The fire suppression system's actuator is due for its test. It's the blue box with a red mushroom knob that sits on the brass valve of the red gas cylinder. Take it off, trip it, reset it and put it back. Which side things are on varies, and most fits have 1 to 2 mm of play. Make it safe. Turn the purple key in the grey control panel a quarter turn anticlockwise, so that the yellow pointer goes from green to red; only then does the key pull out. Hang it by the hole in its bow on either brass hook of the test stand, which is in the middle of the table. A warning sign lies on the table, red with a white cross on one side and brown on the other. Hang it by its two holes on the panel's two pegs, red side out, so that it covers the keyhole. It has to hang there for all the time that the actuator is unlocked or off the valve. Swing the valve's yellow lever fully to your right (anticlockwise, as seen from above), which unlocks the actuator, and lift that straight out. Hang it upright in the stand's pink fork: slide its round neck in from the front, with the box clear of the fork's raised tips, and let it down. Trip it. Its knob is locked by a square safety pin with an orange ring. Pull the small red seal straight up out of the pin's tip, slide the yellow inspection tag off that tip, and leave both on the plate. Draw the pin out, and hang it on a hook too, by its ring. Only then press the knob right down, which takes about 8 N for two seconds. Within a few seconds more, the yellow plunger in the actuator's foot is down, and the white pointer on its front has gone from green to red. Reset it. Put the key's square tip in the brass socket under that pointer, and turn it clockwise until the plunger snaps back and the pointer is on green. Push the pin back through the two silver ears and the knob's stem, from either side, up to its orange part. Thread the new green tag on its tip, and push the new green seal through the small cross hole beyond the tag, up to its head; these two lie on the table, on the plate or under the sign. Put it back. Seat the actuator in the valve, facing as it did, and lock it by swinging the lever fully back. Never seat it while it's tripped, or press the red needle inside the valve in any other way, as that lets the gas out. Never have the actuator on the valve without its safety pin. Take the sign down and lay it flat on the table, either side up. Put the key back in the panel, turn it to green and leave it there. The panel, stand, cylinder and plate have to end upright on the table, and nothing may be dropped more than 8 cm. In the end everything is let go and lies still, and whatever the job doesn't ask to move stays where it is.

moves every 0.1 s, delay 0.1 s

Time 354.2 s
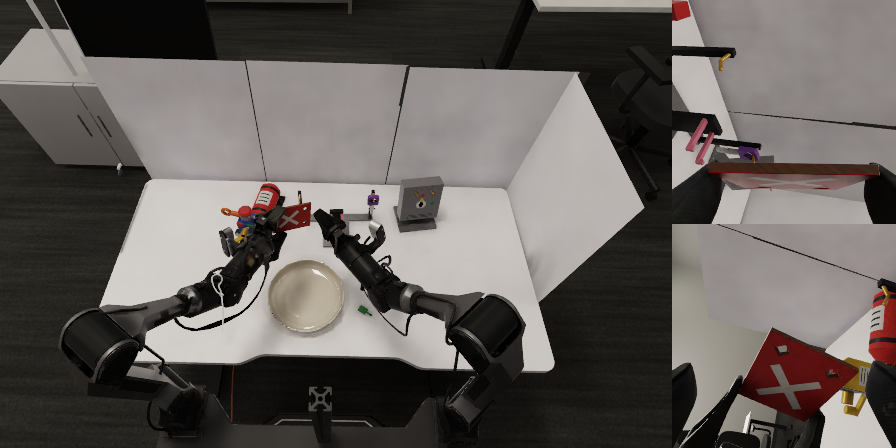C556 R492689383441501581517598511094 L469693386545517588505401516077

R485513494477509521500 L501497501
R488512491481507517500 L501497501
R493508492488504509500 L500497501
R496505495494501504500 L499498500
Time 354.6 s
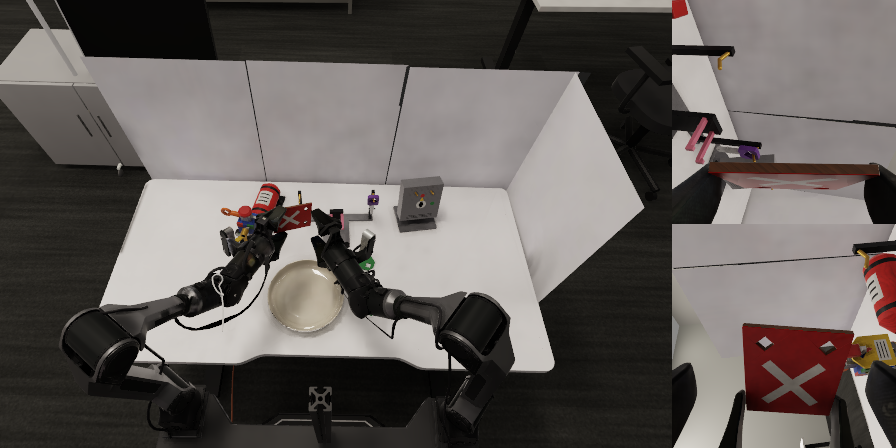C556 R488692382450507586492599488094 L469693386546516588506401515077

R497503497
R497502497
R497502497
R496502497
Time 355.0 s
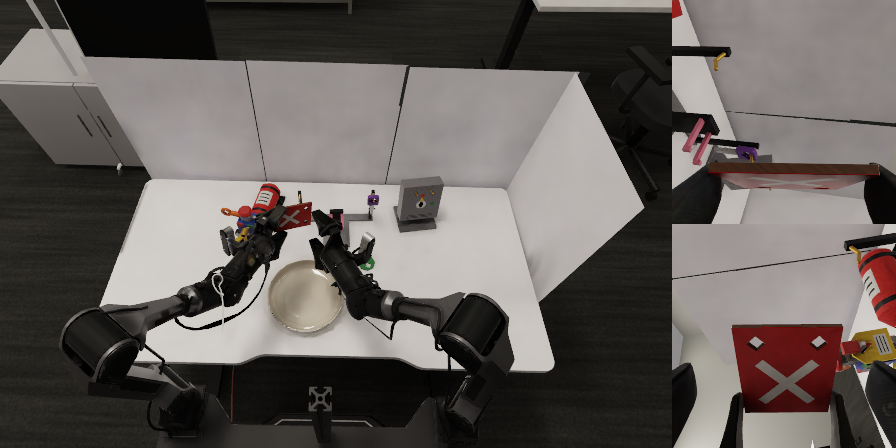C556 R488693382451508587489598485094 L469693386546515588506401514077

R497502497
R497502498
R499501499
hold
hold
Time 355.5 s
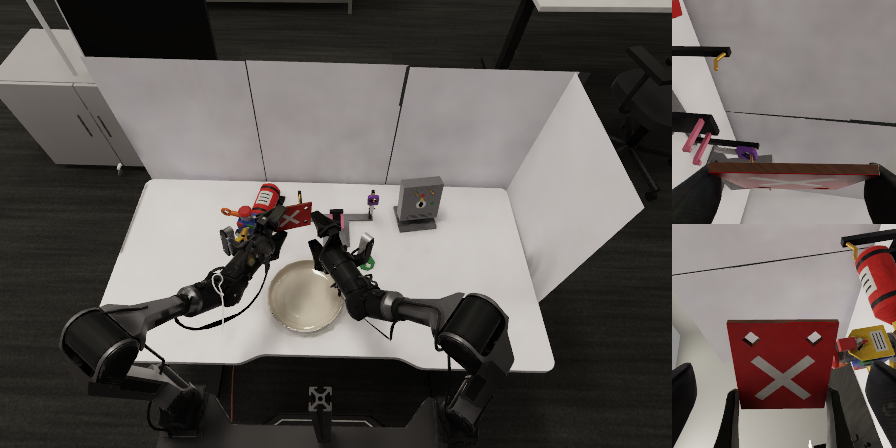C556 R487693382450509586490598484094 L469693386546515588506401514077

hold
hold
R495499506
R491500512
R488500516
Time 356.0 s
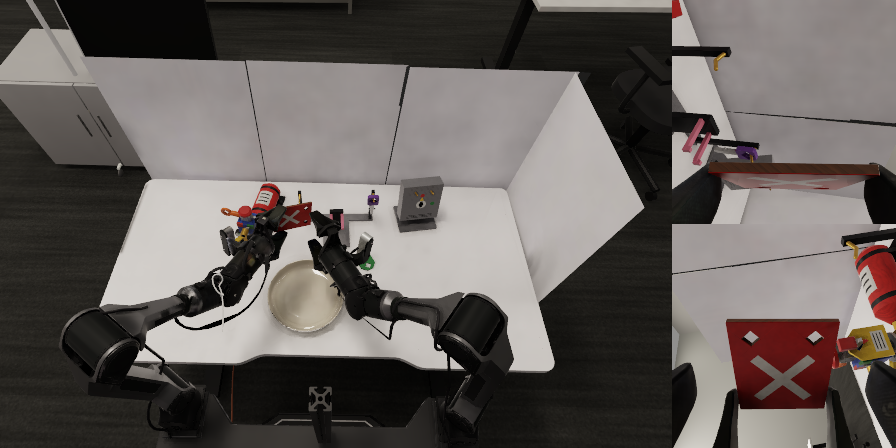C556 R486693382450509586490598484094 L469693386546515588506401514077

R489501516
R493501514
R495501512
R497501511
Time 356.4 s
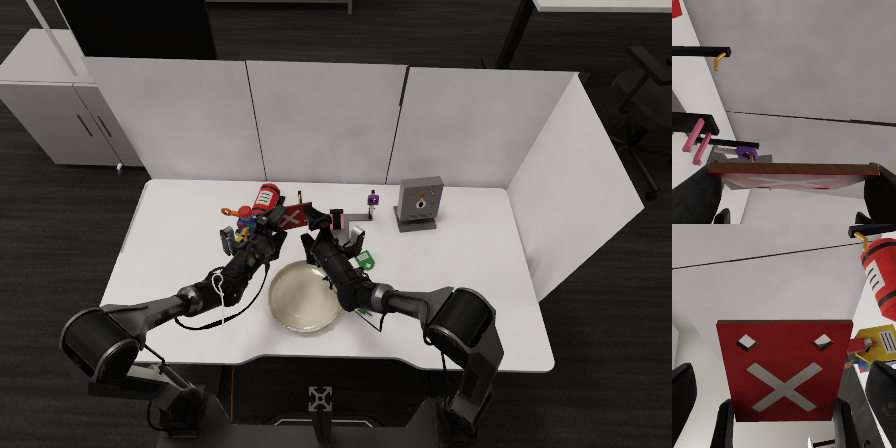C556 R482693386449509585490598484094 L469693386546515588506401514077

R497501511
R499501509
R499501509
R498501509
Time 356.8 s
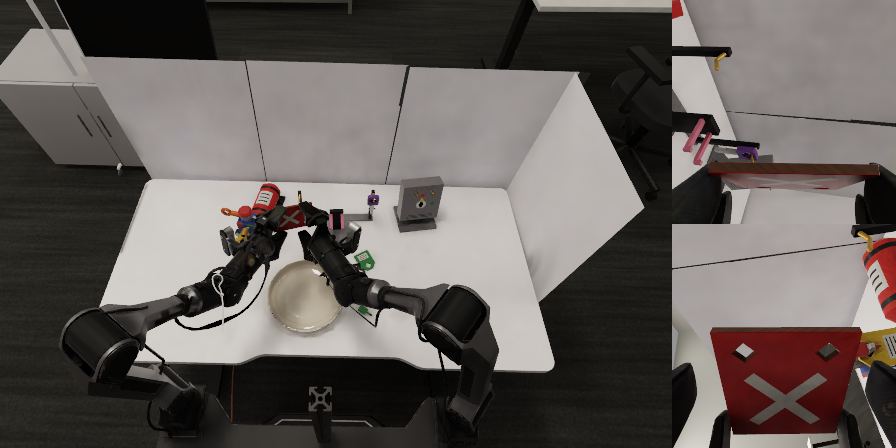C556 R480694389449509585490598484094 L469693386546516588506401514077

R498501509
R500501507
R501500505
R502500504
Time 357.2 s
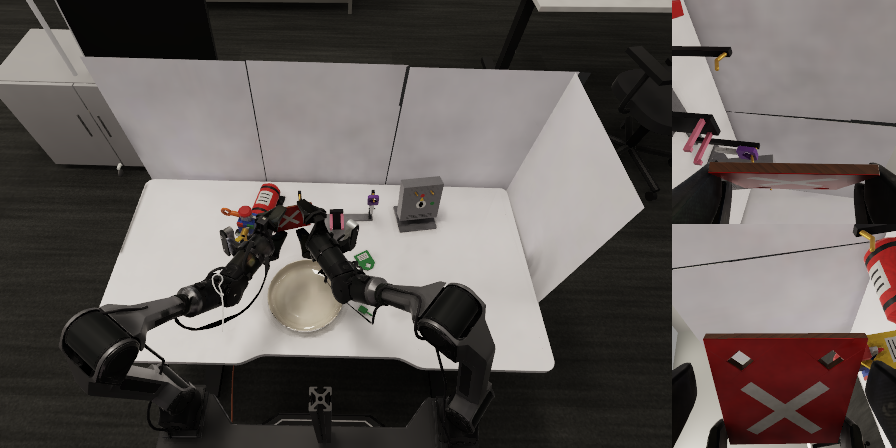C556 R479694390449509585490598484094 L469693386546516588506401514077

R503500503
R503500503
R503500503
R502500502
hold
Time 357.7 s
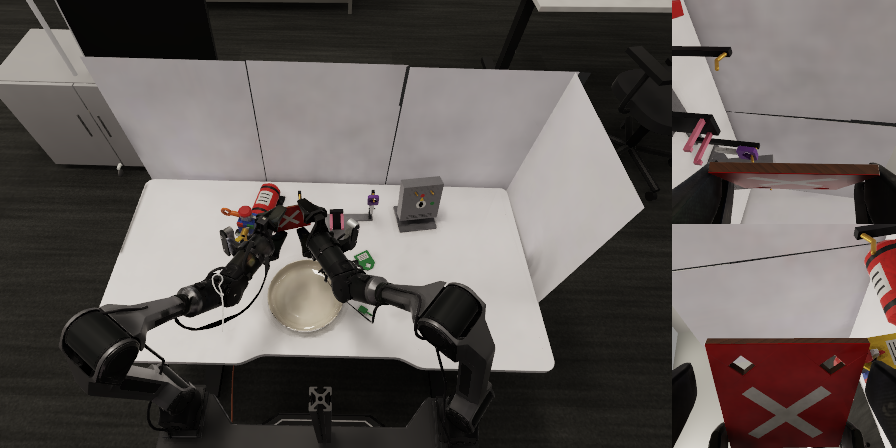C556 R480694391449509586490598484094 L469693386546516588506401514077

hold
hold
R500500501500500500478
R500500500500500500478
R500500500500500500488
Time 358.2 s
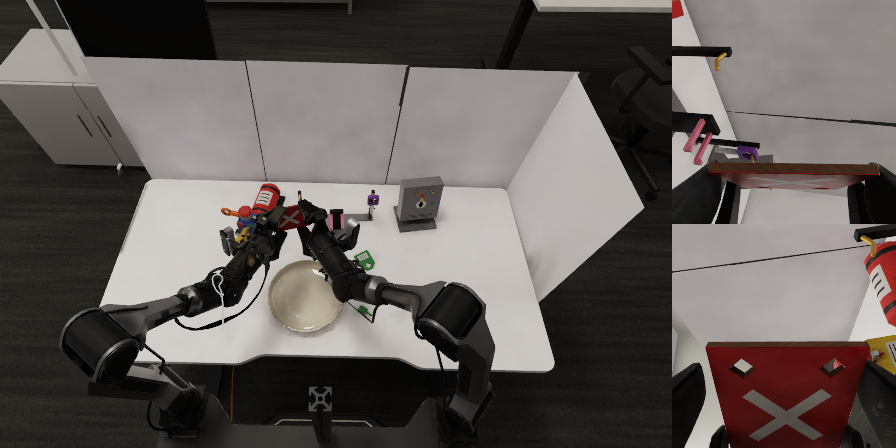C556 R480694391449509586490598484081 L469693386546515588506401514077

R500499500500500500495
R500499500500500500495
R500499500500500500495
R500499500500500500505
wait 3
L501500500500500501517
L501500500500500501517
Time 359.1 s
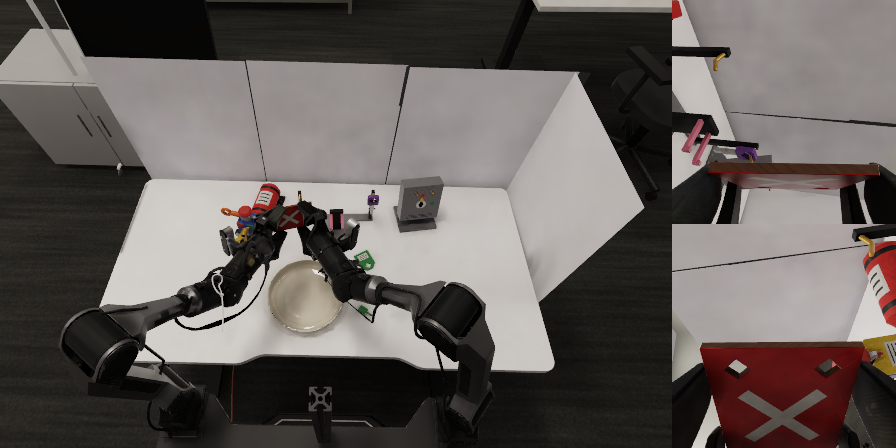C556 R480694391449509586491598484078 L469692386546515588506401514080

L500500501499500500510
L500500500
L500500500
hold
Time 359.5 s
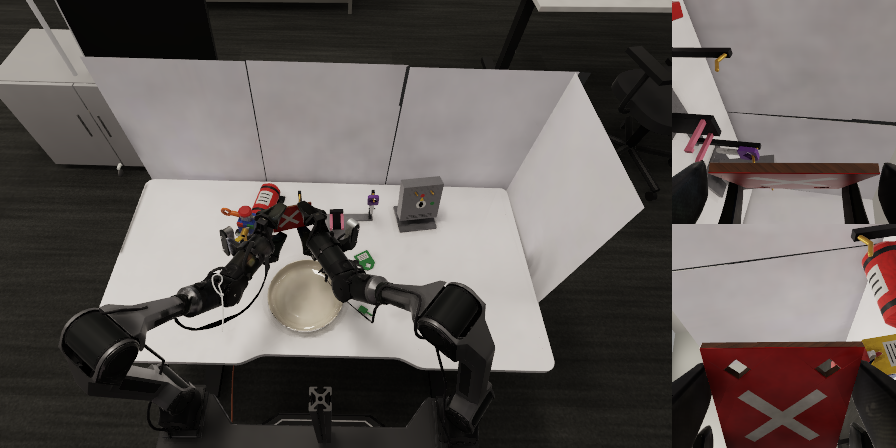C556 R480694391449510586491598484078 L469693386546516588507401514093

hold
hold
L496497491
L492496480
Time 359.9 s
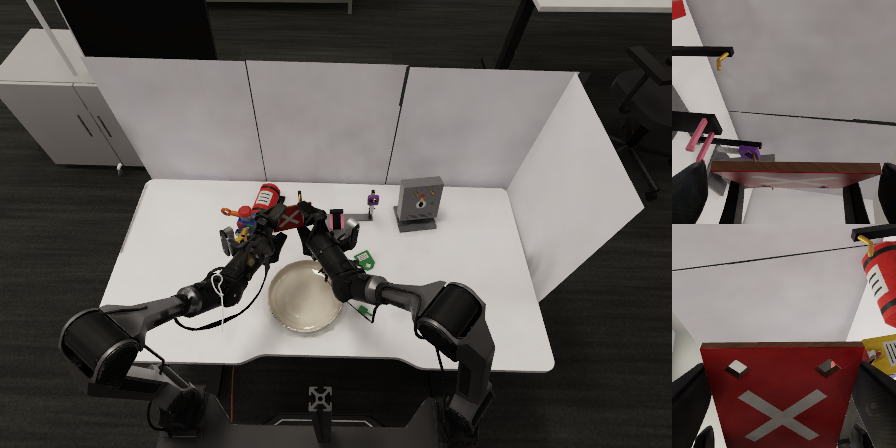C556 R480694391449510586491598484078 L469693385546516588507401515093

R511503504502500494500 L484499472501500504500
R521507508503500488500 L479505469500500509500
R538513514505500479500 L473518481501501521482
R549518516506499472500 L470528493501503532482
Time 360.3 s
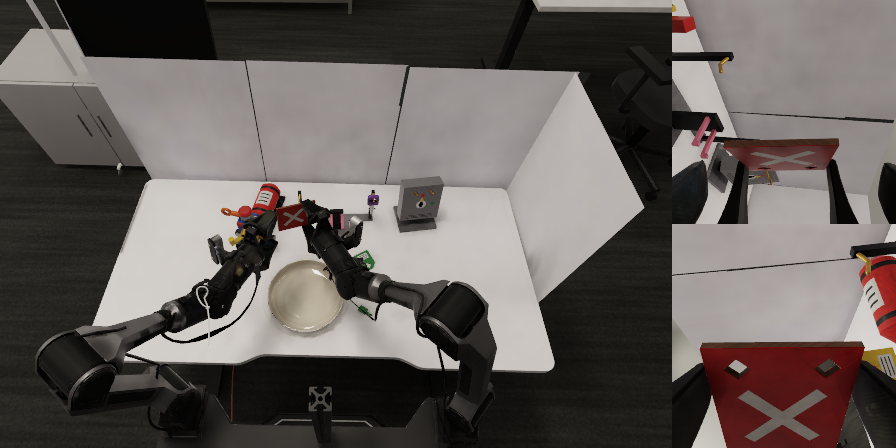C556 R484695393450511586497599485078 L463690378545516588510401513089

R556522517507498467500 L467535503501504539476
R558523517506498465500 L468537506501506543485
R558523516506497464500 L469537508500508543478
R558523516506497463500 L470538510499508543485
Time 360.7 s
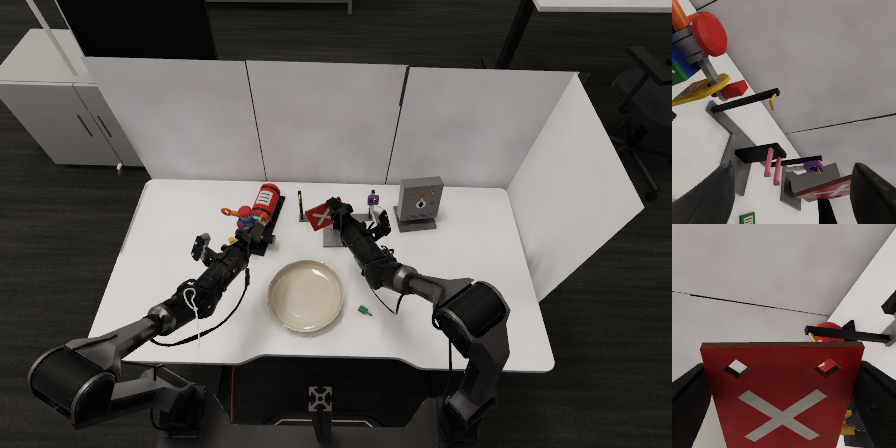C556 R503701400455523587530595491078 L452699379538529588547412509058

R558523516505497463500 L470540512498510543479
R558523516505497463500 L470537515498511542486
R559522515504496464500 L469534517497513541493
R560522515503496464500 L469534517497514541500
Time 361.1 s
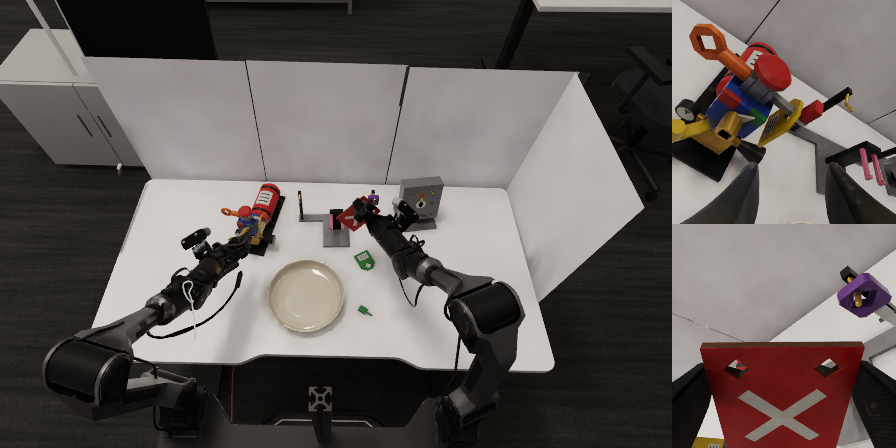C556 R522707406464534587565576496078 L441710383530546584581442503034

R560522514502495464500 L469534516496516540500
R560522515502495464500 L468534516496517539500
R559522518501494465500 L472529513496516533500
R558524520501494465500 L477525511496515528500
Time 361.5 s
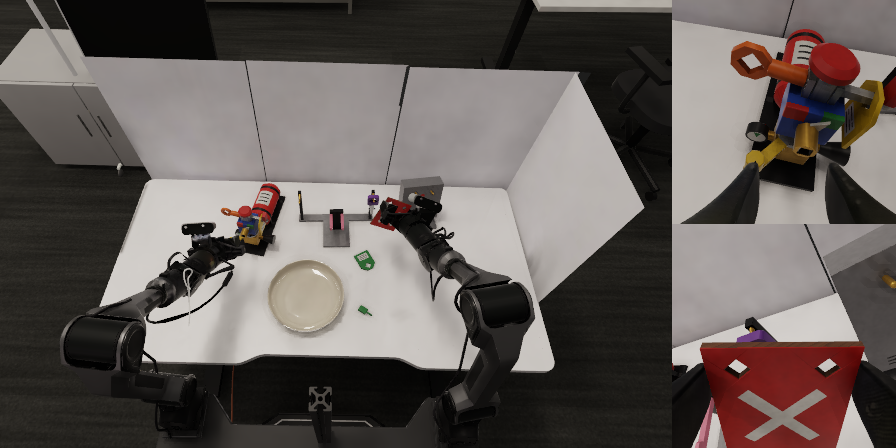C556 R543713410475544586589546502078 L431720389521558578597480489034

R551524521500494468500 L486516507497510517500
R544522522500493471500 L494510504498505509500
R533518519499494477500 L498506501499502504500
R524516516499495482500 L499504501
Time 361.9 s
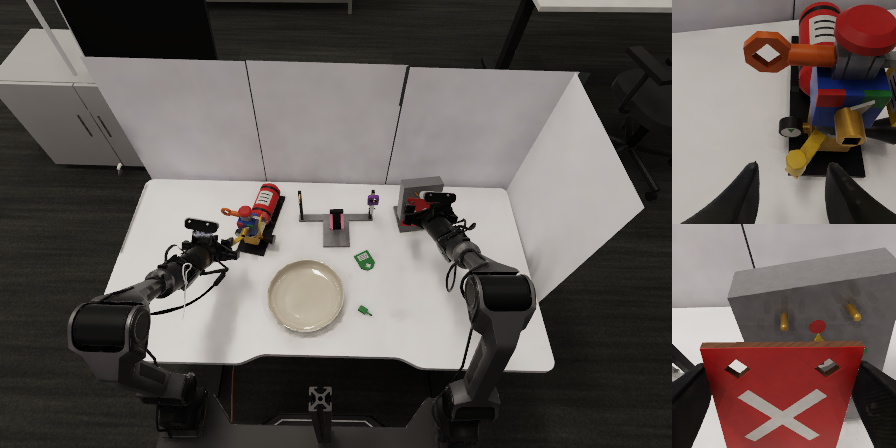C556 R560719417485550585599515508078 L426724391517563576598499479034

R513512509499497490500 L500504500
R506508504499498495500 L500504500
R502506500 L500503500
R501505500 L500502500
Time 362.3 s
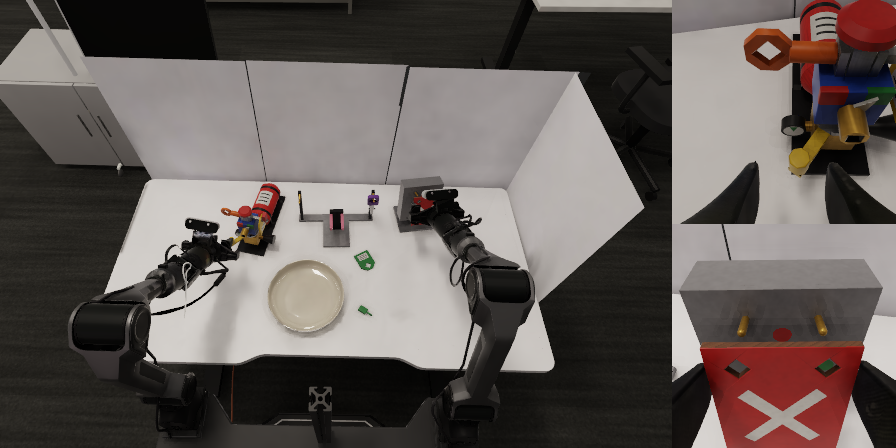C556 R565721420488552585599503512078 L426725391517564575598500478034

R500505500
R501505500
R501504499
R500503499
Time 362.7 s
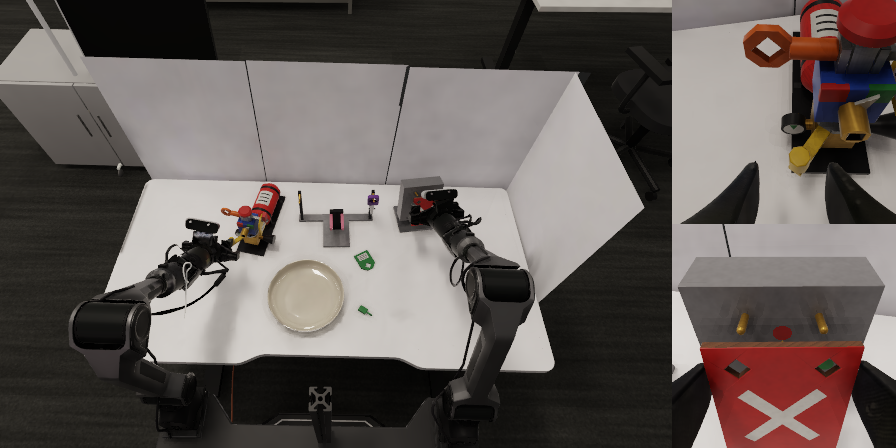C556 R565722420488552584599503512078 L426725391517564575598500479034

hold
hold
R498497503
R497493505499500499500
R496493508
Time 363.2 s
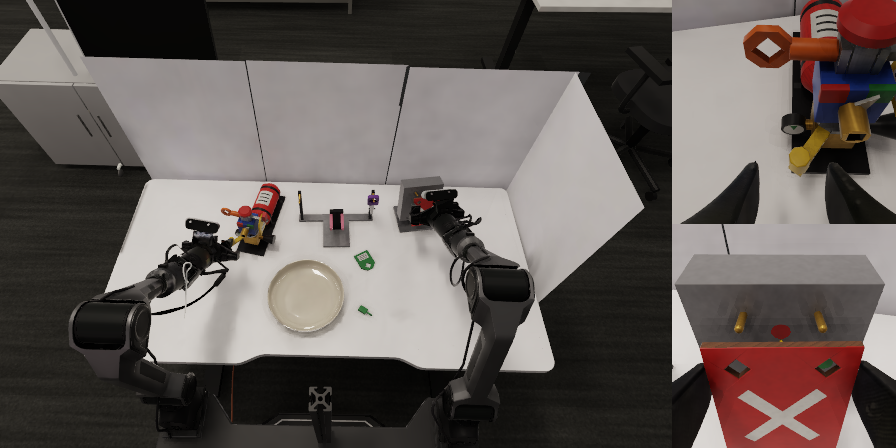C556 R565722421488553584599502512078 L426725391517564575598500479034

R496494509
R496497506
R496500503
R496500501
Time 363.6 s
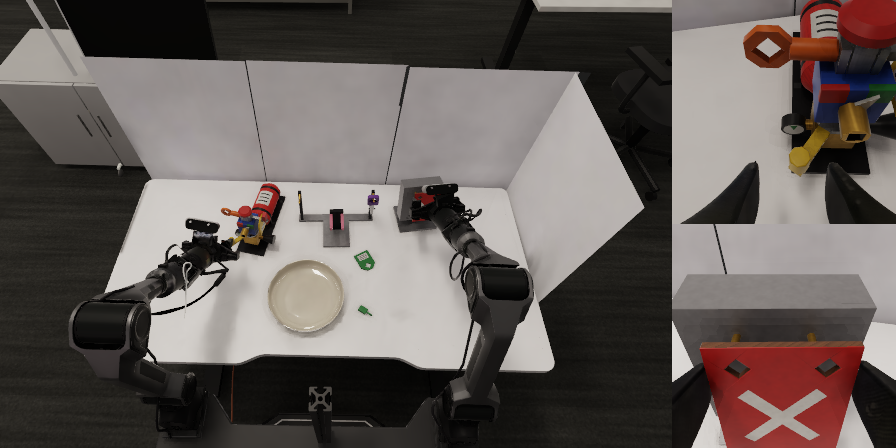C556 R565720423489553584599502511078 L426725391517564575598500479034

R496500500
R496499500
R496499500
R496499500
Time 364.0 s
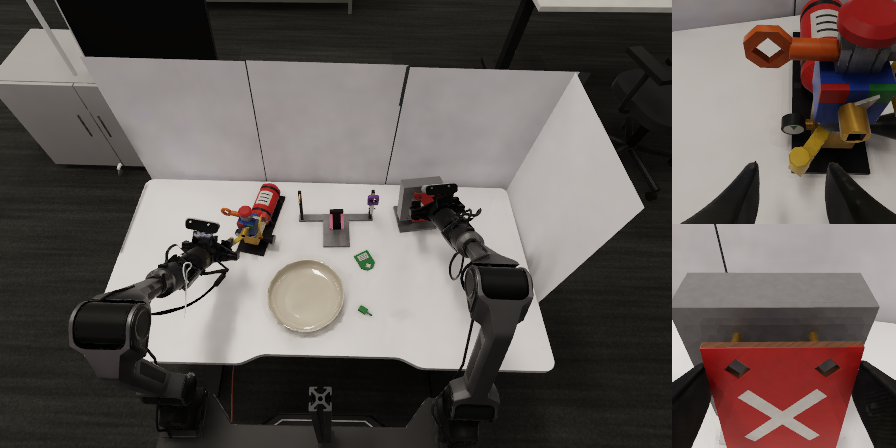C556 R565720423489554584599502512078 L426725391517564575598500479034

R498499500
hold
hold
hold
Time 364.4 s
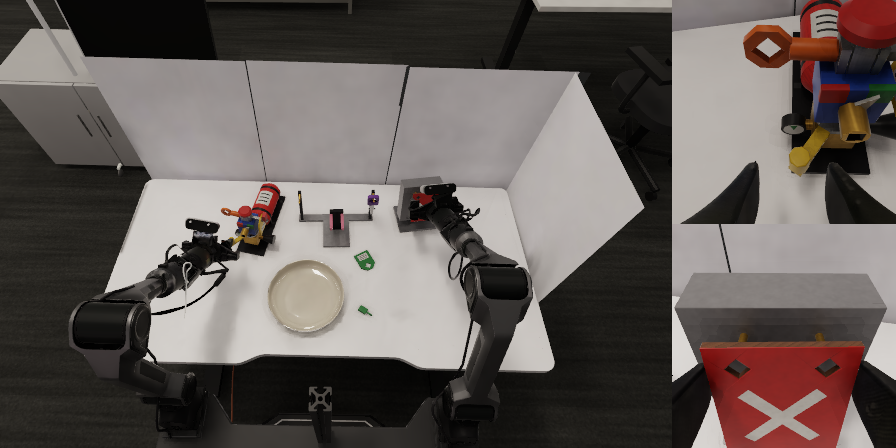C556 R564720423489554584599502512078 L426725391517564575598500479034

R500499502
R499500504501501501500
R499500504
R499502504
R499502504501500500500
R498502505502500500500
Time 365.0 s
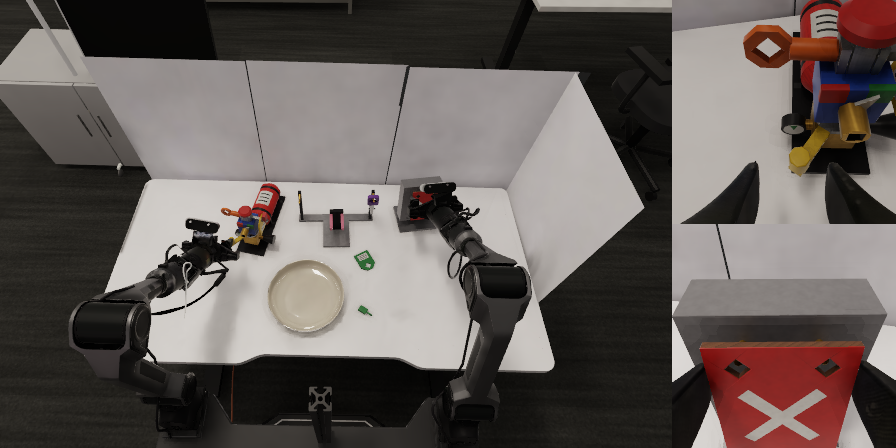C556 R564720424489553584599502511078 L426725391517564575598500479034

R498503506505500501500
R498503508507500501500
R498501507506500501500
R498502506507500501500
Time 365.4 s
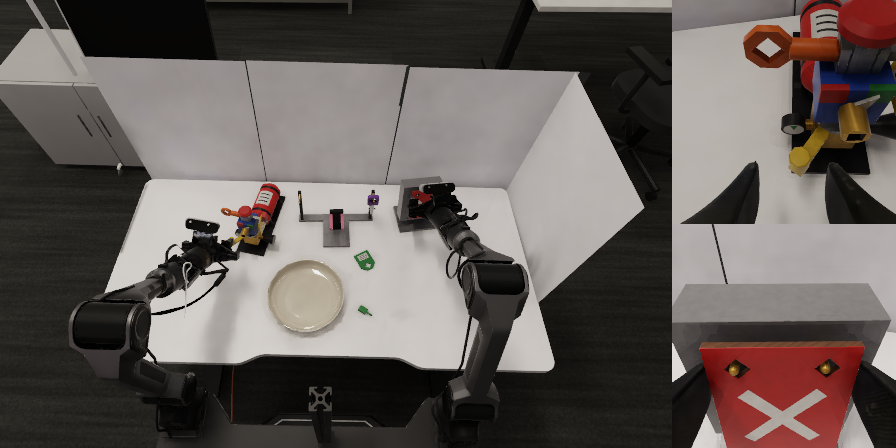C556 R564721426490550586599502511078 L426725391517564575598500479034

R498502506508500502500
R498502505507499501500
R499502502505500501500
hold
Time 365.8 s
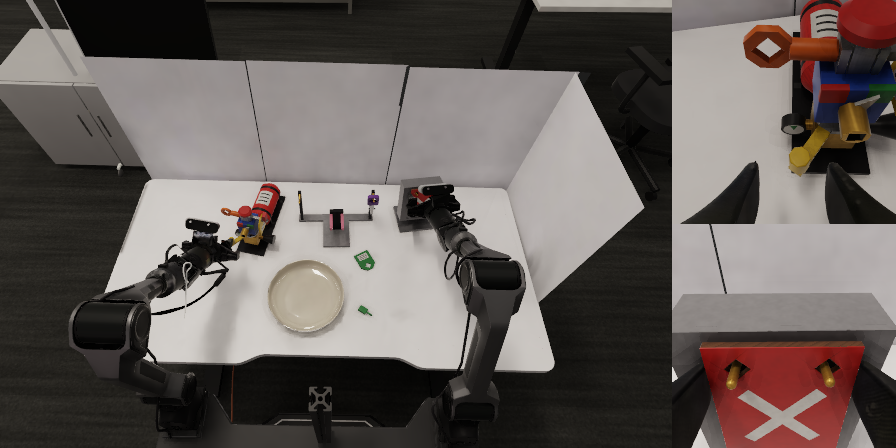C556 R564722428489544589599502511078 L426725391517564575598500479034

hold
hold
hold
hold
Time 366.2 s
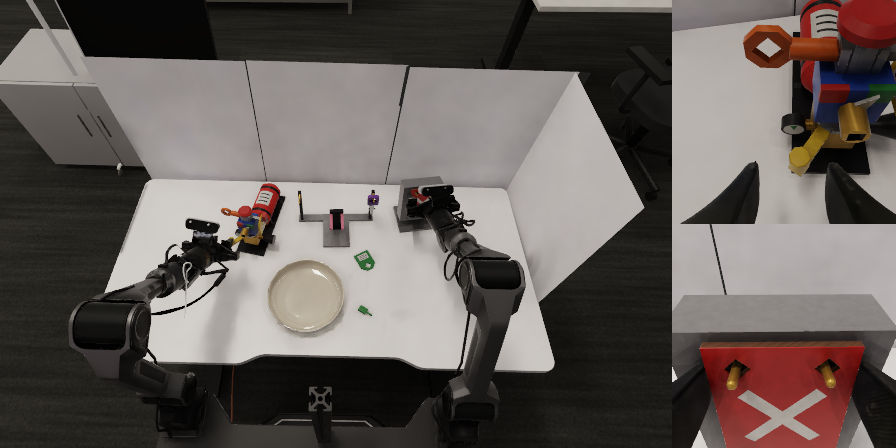C556 R564722429489543590599502511078 L426725391517564575598500479034

hold
hold
hold
hold
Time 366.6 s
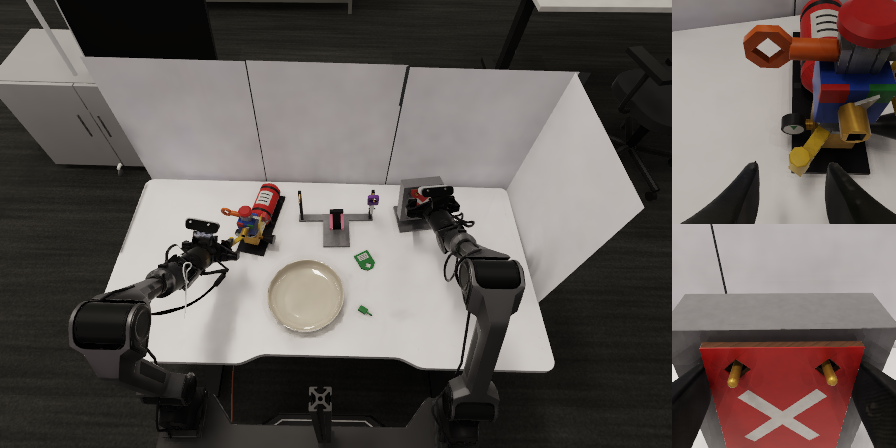C556 R564722428489542590599502511078 L426725391517564575598500479034

R500500500500500500517
R500500500500500500517
R500500500500500500510
hold
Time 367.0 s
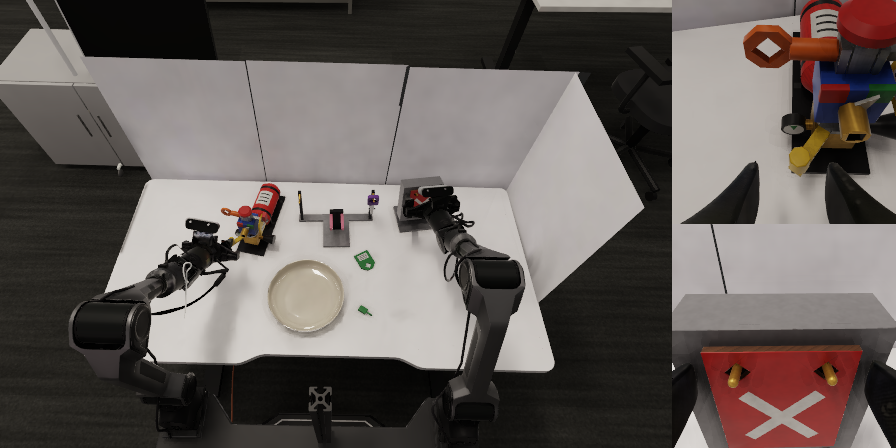C556 R564722428489542590599502511093 L426725391517564575598500479034

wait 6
R502496490 L502507506
R505492481 L504514511500501500495
R499486472501497500493 L506518515501501499491
R494479468503493500493 L507517517502501498494
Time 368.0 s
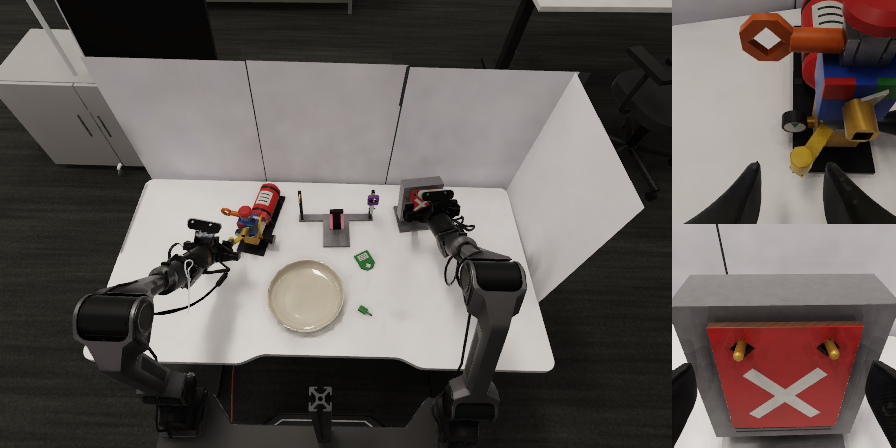C556 R563723424489544589599502511092 L426729393516565574598500478030

R480474463505485500476 L509514514503501499493
R467473457506477500479 L511512510503500499495
R457472453506471500468 L515506502502500499493
R453471451505468501478 L518501495
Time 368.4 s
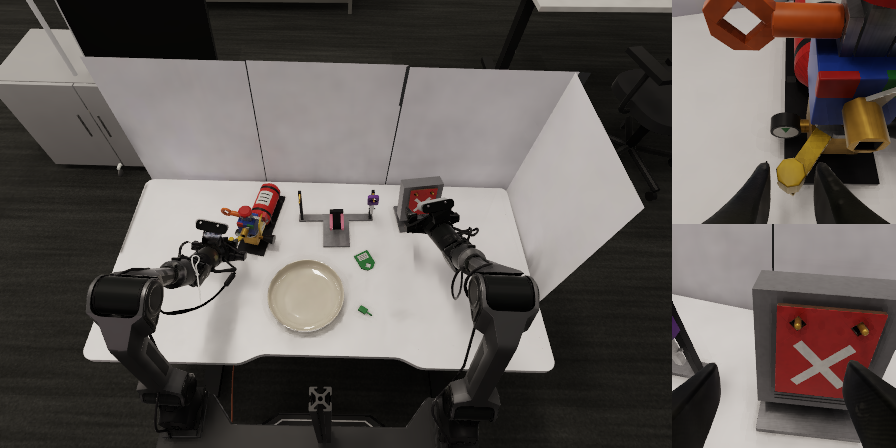C556 R556716412474540588596501528062 L429734396518565574597500477021

R453471449504466501479 L521499492
R454471448503466501489 L525500490
R457474449502467501495 L526499491
R460476451500469501500 L525498493
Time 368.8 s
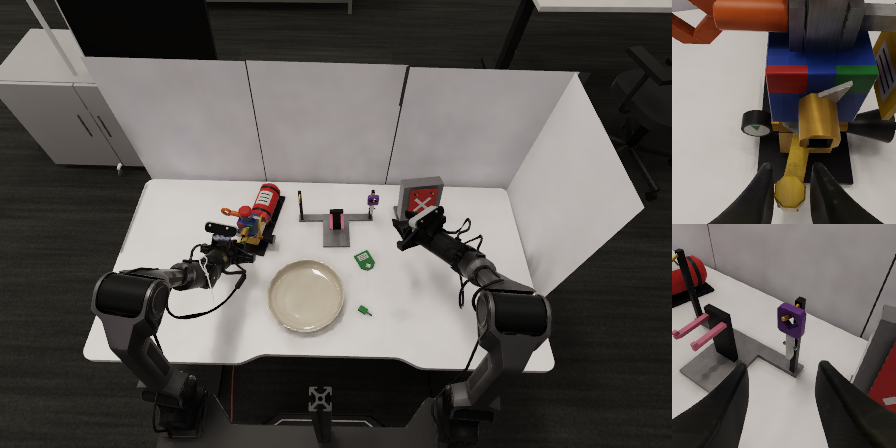C556 R540707397442535573579501562036 L435735395518565574597499477018

R468480460499474501500 L524497497
R475483467499479501500 L523497500
R486487482500488500500 L519497502
R494490492501494500500 L516498504
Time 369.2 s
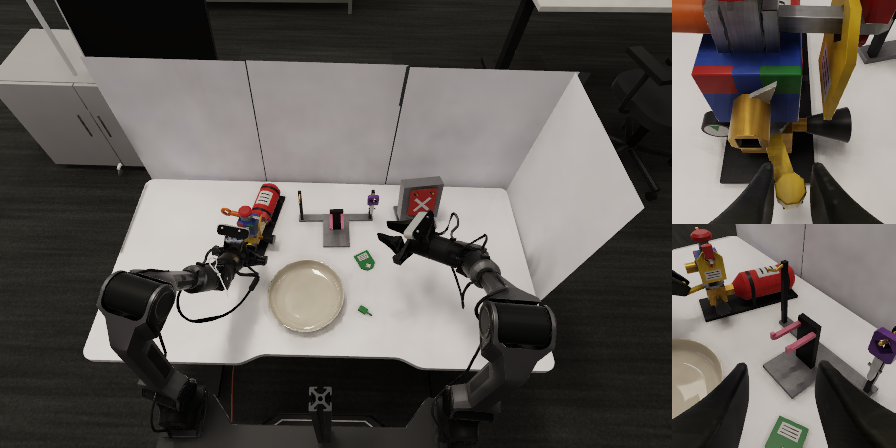C556 R529702385423535554558504581036 L443735393518565574597499477018

R499493498 L513498505
R500494500 L511498505
R500494501 L507498503
R500494501 L505498502
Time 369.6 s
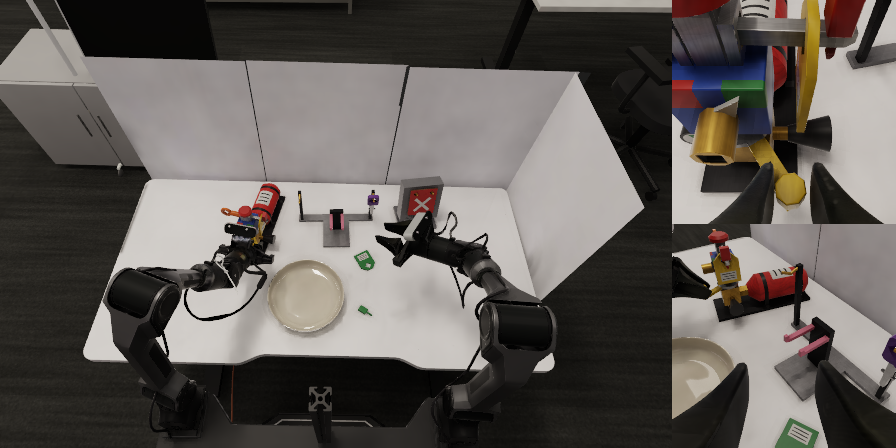C556 R528701383421534551555504583036 L446735394518565574597499477018

R500495501 L503498501
R500496501 L503498501
L503498501
L503498501
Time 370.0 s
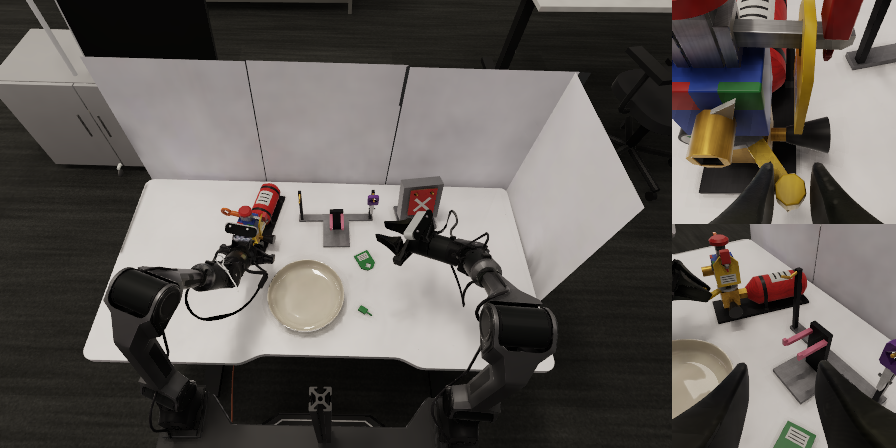C556 R528700384421534551555503583036 L447735394518565574597499477018

L503498501
L503498501
L502498501
L502499501
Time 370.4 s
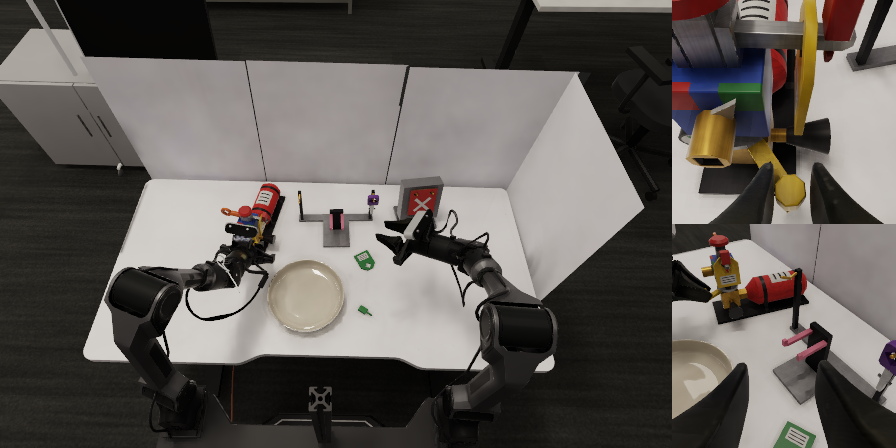C556 R528700384421534551555502583036 L447735394517564575598499478018

L502499501
L502499500
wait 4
L498495495501500500510
L494491491500500500510
L489483484502499500514
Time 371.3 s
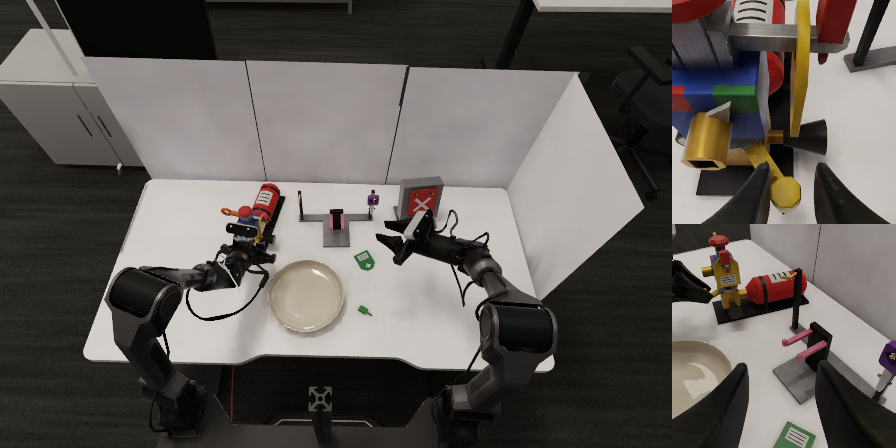C556 R528700384421534551555502583036 L448734394518563575597499477024

L484480478503498500509
L475483481509496499528
L467486489515495498524
L467488504520496496515
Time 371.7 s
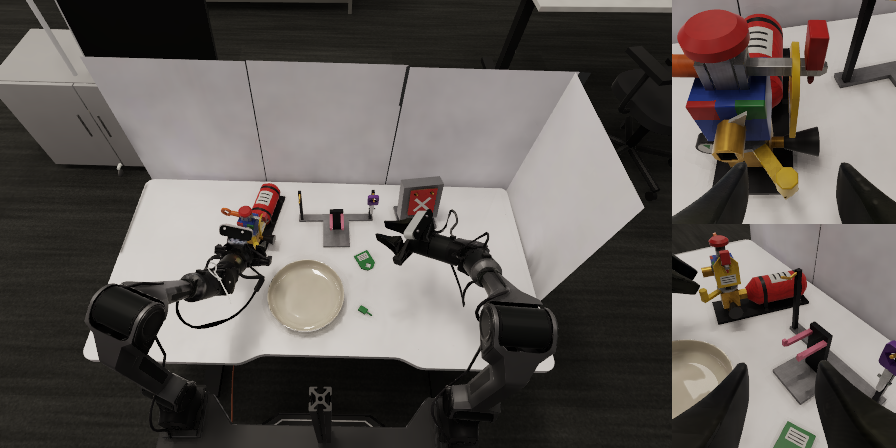C556 R528700384421534551555502583036 L445726390520556580597501476052

L470488516523499494500
L479493513515500495500
L486501505507499497500
L490506498
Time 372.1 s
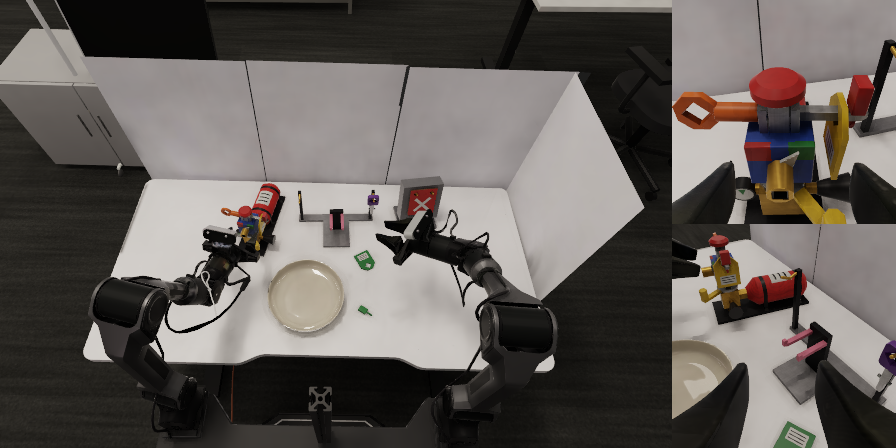C556 R528700384421534551555502583036 L439721395523535591597501475061

L488509496497497499500
L488510495497497500500
L488510495497496500500
L490508496497497500500
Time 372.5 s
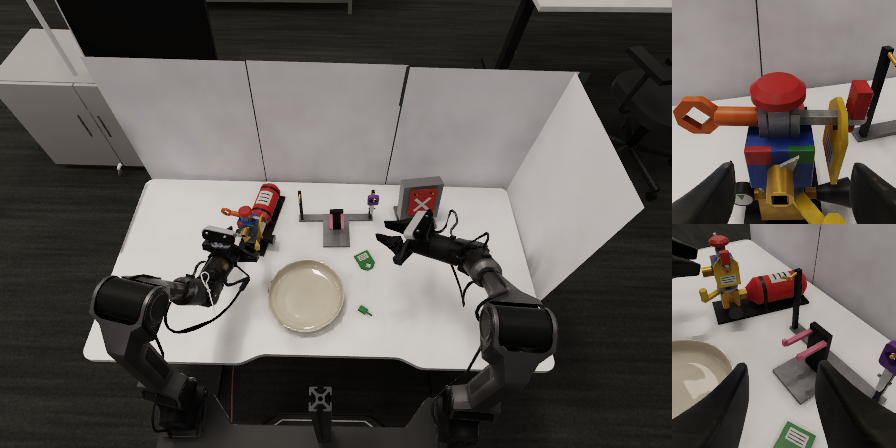C556 R528700384421534551555502583036 L439721395523534591597501475061

L493504499
L495502500
L498502500
hold
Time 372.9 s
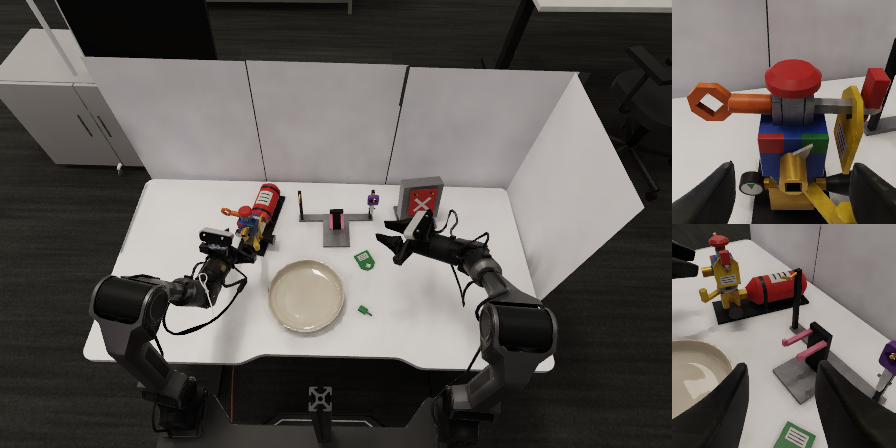C556 R528700384421534551555502583036 L437722394521535591597500477061

hold
L502503504
L504506509
L505506514
L504503518
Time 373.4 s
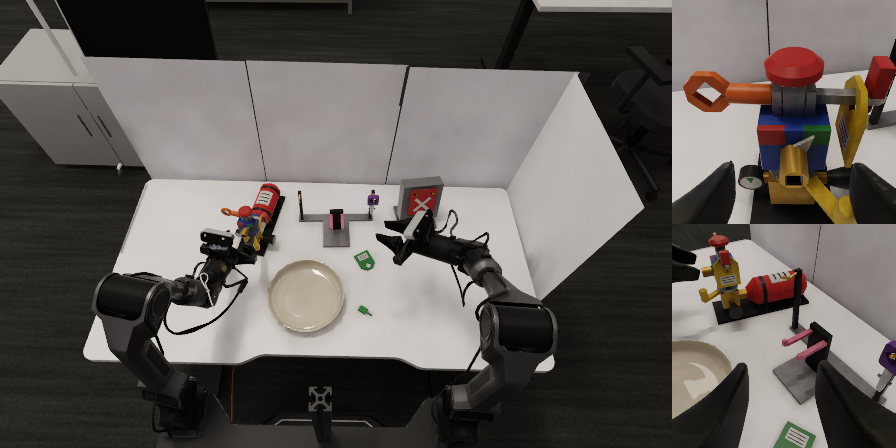C556 R528700384421534551555502583036 L437725395521538590597500477061

L505501520
L506500519
L505498515
L504497514
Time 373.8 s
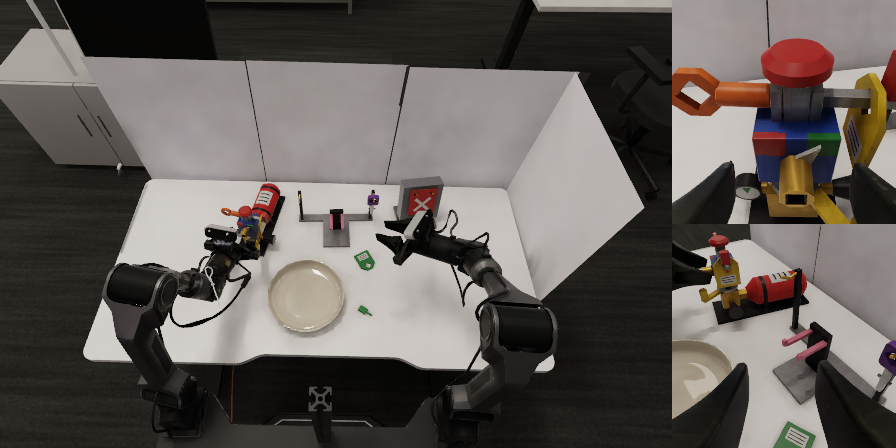C556 R528700384421534551555502583036 L438727400521538590597500478061

L504496513
L504496514
L504496511
L504496511
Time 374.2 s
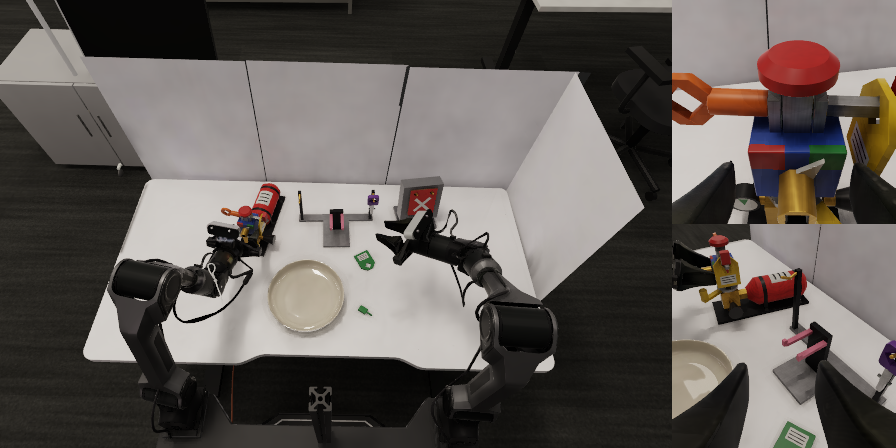C556 R528700384421534551555502583036 L438728402521538590597500478061

L504497511
L504496512
L504496510
L503495508
